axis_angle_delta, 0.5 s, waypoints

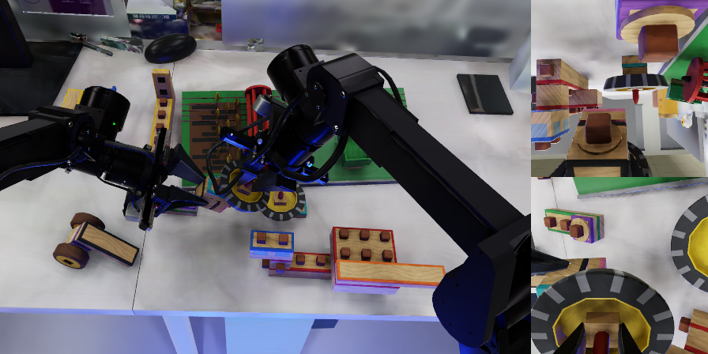R 372 30 134, -3 49 -87, 0 -87 -49, 20. L 372 100 101, 5 -86 -50, 100 3 4, 31. Camera -10 8 700, 57 0 -82, 7 -100 5

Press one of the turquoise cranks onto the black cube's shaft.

right position: 0.0 -0.1 0.2; rotation: 0.88 -0.44 0.17 0.3; gripper: 3.3
left position: -0.1 -0.1 0.1; rotation: -0.82 -0.23 -0.53 1.0; gripper: 0.0
